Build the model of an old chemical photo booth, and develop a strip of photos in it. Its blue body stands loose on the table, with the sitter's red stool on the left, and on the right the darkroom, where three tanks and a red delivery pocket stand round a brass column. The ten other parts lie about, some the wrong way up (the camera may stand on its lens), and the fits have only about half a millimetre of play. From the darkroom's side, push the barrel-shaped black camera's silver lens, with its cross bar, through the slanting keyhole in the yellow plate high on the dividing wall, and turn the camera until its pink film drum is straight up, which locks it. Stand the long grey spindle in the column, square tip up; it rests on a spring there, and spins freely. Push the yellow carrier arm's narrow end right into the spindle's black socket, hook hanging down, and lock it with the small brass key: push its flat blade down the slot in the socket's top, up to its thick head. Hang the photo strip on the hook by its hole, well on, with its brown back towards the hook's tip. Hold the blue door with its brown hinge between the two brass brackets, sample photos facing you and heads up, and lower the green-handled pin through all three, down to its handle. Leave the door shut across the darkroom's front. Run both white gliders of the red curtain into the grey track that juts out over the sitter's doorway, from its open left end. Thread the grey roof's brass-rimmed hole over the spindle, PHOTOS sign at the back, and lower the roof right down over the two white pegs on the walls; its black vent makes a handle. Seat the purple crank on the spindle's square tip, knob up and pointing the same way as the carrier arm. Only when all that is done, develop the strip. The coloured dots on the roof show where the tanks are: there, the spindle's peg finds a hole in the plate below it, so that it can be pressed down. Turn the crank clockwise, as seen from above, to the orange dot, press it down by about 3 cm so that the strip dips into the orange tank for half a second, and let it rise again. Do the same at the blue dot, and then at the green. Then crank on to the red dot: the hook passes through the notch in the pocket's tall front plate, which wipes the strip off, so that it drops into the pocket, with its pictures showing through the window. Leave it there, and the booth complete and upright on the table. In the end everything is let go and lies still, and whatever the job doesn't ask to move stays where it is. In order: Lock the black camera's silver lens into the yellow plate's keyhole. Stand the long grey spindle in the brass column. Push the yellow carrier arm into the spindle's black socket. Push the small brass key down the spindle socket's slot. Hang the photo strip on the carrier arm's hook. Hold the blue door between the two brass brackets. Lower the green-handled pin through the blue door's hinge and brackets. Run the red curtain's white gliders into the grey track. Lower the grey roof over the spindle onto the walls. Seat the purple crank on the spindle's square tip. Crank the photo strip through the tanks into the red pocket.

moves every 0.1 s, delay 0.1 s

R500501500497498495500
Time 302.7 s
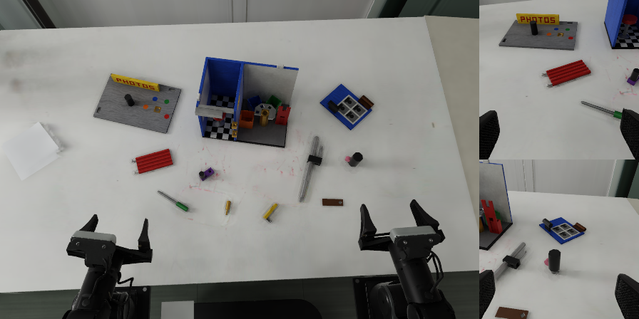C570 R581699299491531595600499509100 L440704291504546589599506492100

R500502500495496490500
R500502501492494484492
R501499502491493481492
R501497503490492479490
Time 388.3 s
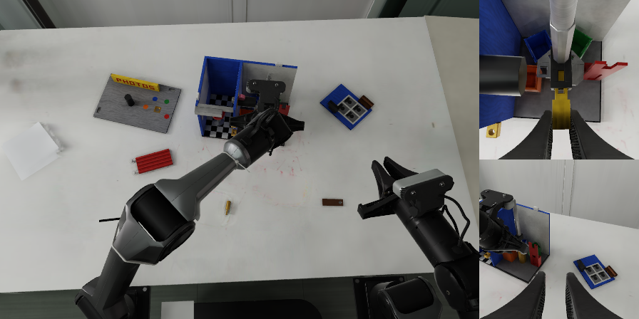C570 R566664310471537589595499531017 L518710353502587549600502493013

hold
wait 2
L500500502
L501500503
L501500504
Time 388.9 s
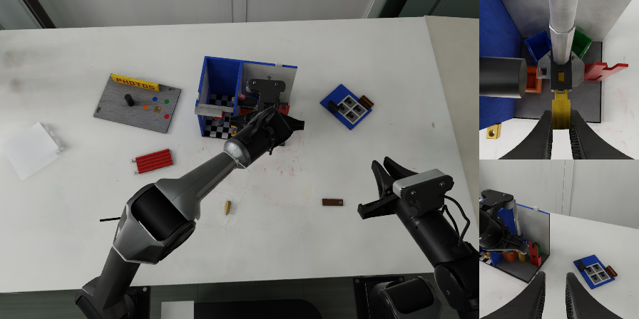C570 R566664310471537589595499531017 L518710353501587549600502494013

L500499504
L500499504
L500500504
L501500503
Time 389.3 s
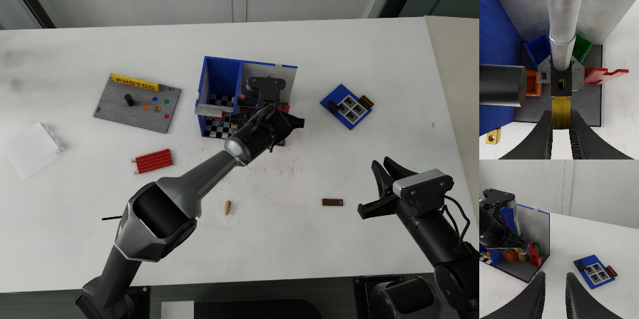C570 R566664310471537589595499531017 L518710355501587549600502494013

hold
hold
hold
hold
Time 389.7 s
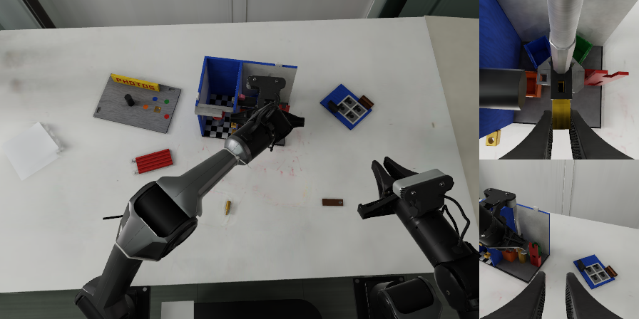C570 R566664310471537589595499531017 L518710355501587549600502494013

L500500501501501500514
L500499501501501500510
L500499501500501500507
hold
hold
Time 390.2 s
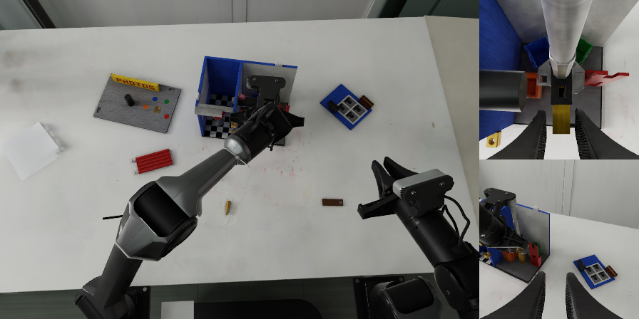C570 R566664310471537589595499531017 L518710355501587549600502493023

hold
L499497496500499500500
L498493492499499500500
L498489489
L497486487
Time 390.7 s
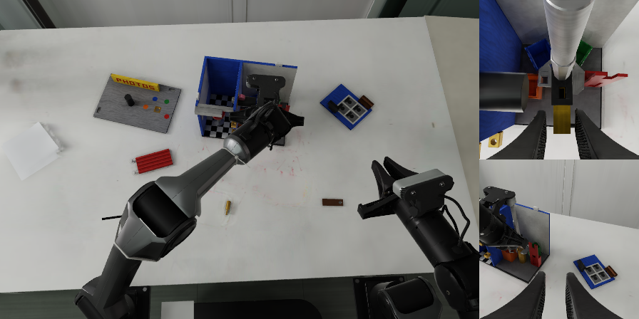C570 R566664310471537589595499531017 L517708355502587550600502493023

L498486483497499501500
L500486480496499500500
L496499474491501501500
L492511470486503501500
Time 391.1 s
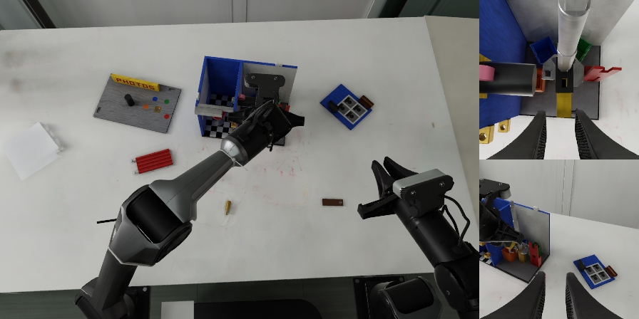C570 R566664310471537589595499531017 L517703352502587548600501494023

L484520464482504503500
L479524459480504504500
L479519466483503504500
L479516466484503503505
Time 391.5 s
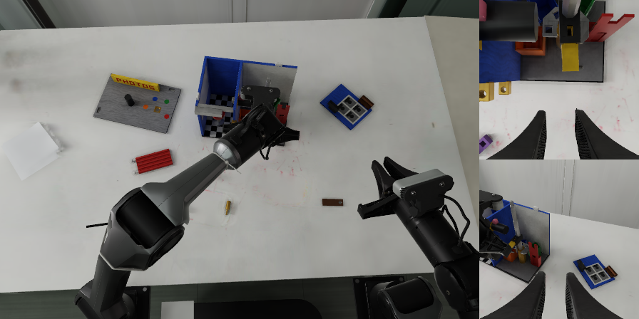C570 R566664310471537589595499531017 L514708342503594533599501489023

L479516463483503502505
L482514466485503502500
L482515464484502502500
L481517462483502503500
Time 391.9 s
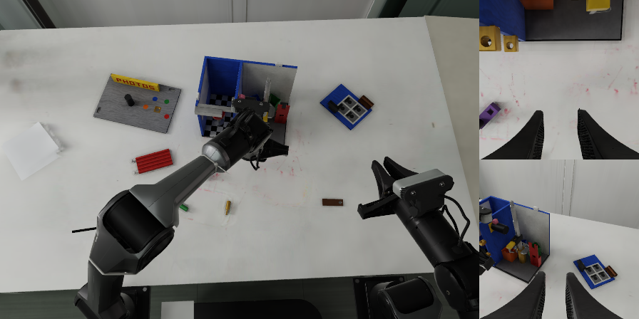C570 R566664310471537589595499531017 L508713332503598518599500486027

L482517463483502503500
L481517464484502503500
L482515467486502503500
L483513470487501503500
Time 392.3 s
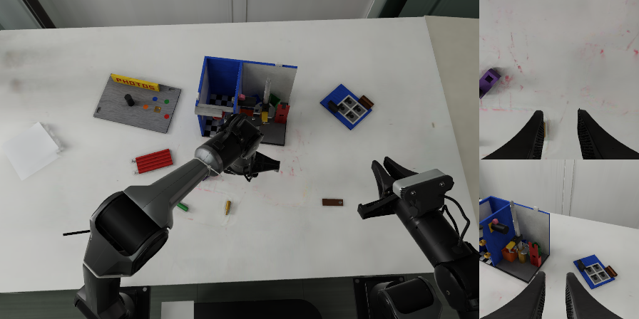C570 R566664310471537589595499531017 L504718322502600503599499484027

L485510474489501503500
L488507480491500502500
L490506483493500502500
L490506485494500502500
